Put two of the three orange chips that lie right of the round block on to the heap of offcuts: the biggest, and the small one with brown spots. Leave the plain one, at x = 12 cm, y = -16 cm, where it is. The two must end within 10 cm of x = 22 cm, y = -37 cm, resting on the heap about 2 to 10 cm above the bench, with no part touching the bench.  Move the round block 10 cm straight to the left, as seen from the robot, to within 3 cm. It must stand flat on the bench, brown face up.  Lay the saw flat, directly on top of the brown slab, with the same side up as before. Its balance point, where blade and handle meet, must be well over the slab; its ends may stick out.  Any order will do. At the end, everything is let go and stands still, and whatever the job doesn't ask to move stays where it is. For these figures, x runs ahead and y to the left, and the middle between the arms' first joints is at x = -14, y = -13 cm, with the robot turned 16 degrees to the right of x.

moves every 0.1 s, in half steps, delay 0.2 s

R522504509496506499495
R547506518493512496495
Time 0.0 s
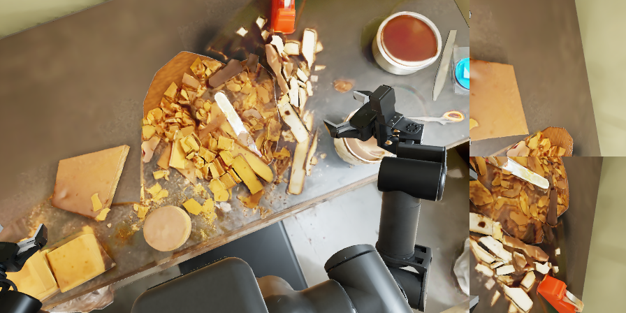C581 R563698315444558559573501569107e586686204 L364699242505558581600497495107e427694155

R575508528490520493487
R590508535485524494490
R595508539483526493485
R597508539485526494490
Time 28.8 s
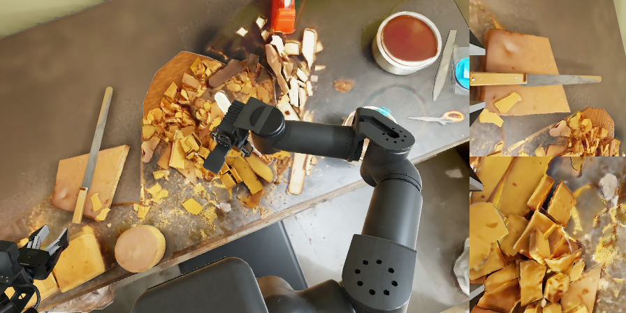C581 R494735293495599491413500549093e576658272 L376714232511571569599499485049e420680129

R509428526485500510500
R517430542482502511500
R519438543480502513500
R517450541484502512500
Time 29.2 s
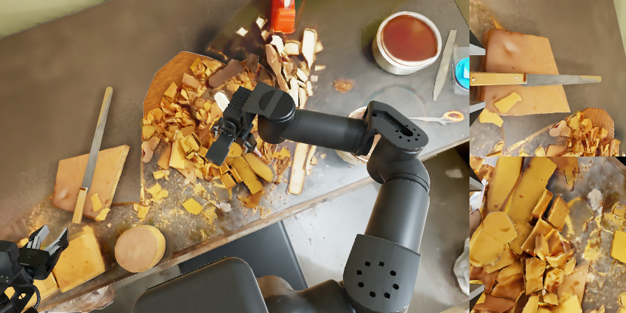C581 R495724295490598481413500548093e578655273 L376714232511571569599499485049e420680129

R513460533489502509500
R508478517494502505500
R502492509
hold
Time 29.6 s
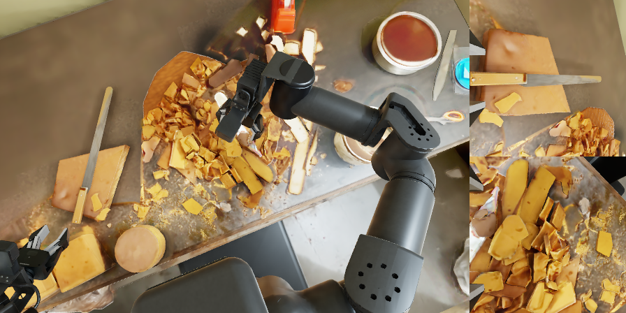C581 R498715302483594471413499549093e580652274 L376714232511571569599499485049e420680129

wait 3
R497502497498508499500
R494504492499518498500
R492508483497526497490
R492512479497530497490
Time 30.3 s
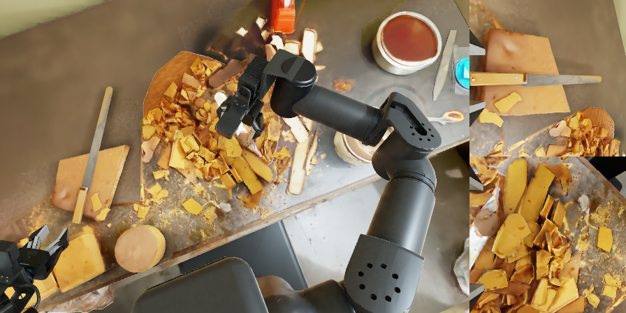C581 R498715302481594471417500555093e580652273 L376714232511571569599499485049e420680129

R490514478497532497487
R490512476495534496492
R490512476494534498489
R490512478494532498492
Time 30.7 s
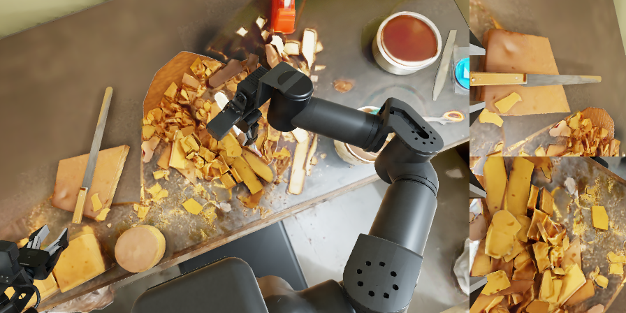C581 R496717298477594474433504574078e582653271 L376714232511571569599499485049e420680129

R492514477494532498489
R488512476496534499493
R488512476494534498489
R487512475494532500492
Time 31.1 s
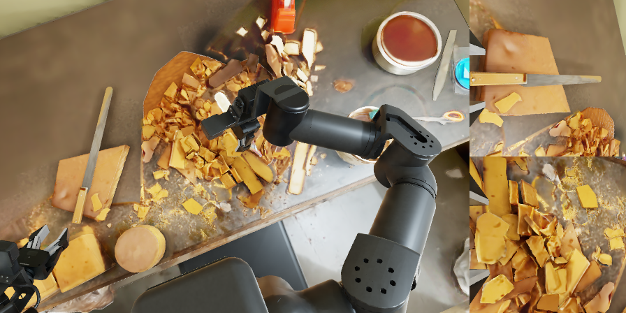C581 R494719296473593477452507587067e582656270 L376714232511571569599499485049e420680129

R488512478494532500489
R488512476494534500492
R488512478494534500489
R487512475494534500492
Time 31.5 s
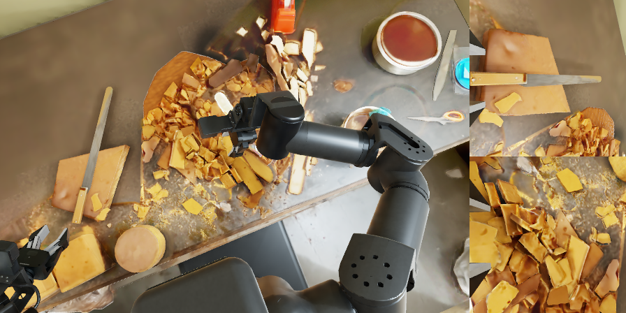C581 R492721292468593482476511596055e581662267 L376714232511571569599499485049e420680129

R487512475494534500489
R487512473493532502493
R488512476493534504489
R488514478491530508492
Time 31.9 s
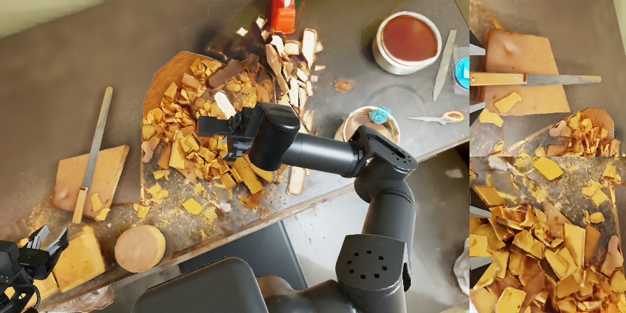C581 R490724289464593488504514599040e577671262 L376714232511571569599499485049e420680129

R492508483496520501495
R498504487497526495493e511462534
R497498495499536496493e506476523
R496498493496538499492e502498501
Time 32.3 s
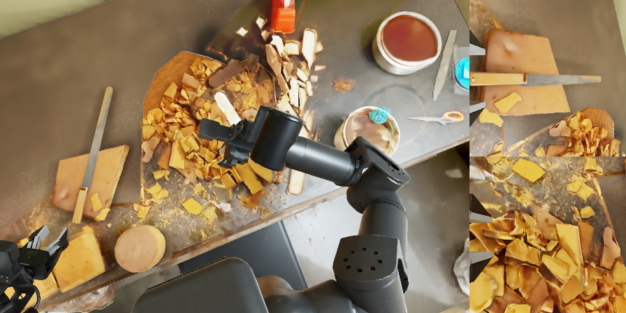C581 R487727284459591489517519597032e575675258 L376714232511571569599499485049e420680129

R495498490496538501495
R498498493496526501500
R500502492496510501500
hold
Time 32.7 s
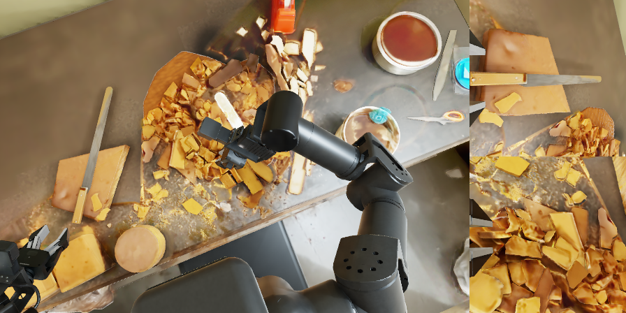C581 R486727283459591497536519591023e575674258 L376714232511571569599499485049e420680129

hold
hold
R496516499
R490532499
R490536493
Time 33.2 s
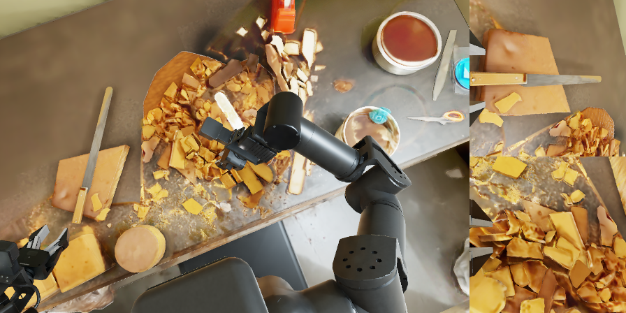C581 R486728283458591497538521590023e575676257 L376714232511571569599499485049e420680129

R491532495e506484516
R492524498e508478521
R501520502
R499510502501500498477
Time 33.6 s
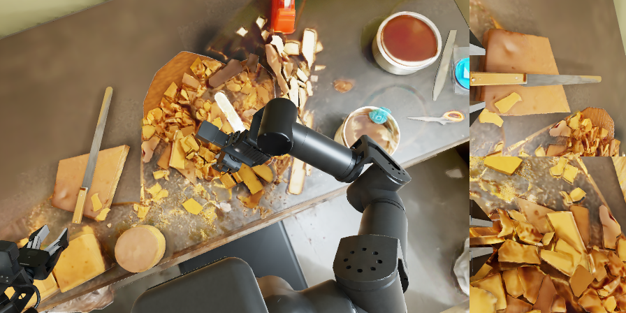C581 R483735282458591497538521590023e575675258 L376714232511571569599499485049e420680129

R500504500501500498477
R499500502501500498488
R499500502500500500492e502492507
R499500502500500500492e504492507
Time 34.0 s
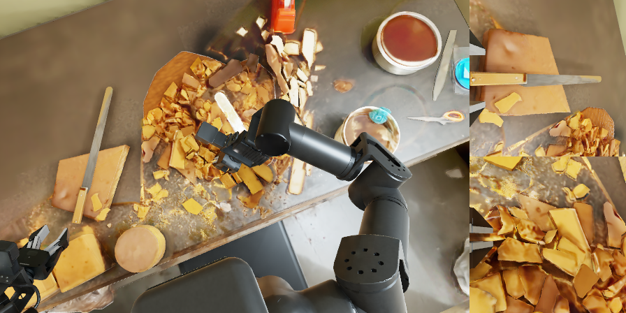C581 R483736282459591497538521590009e575674259 L376714232511571569599499485049e420680129

R501500502500500500492
hold
hold
R501488504
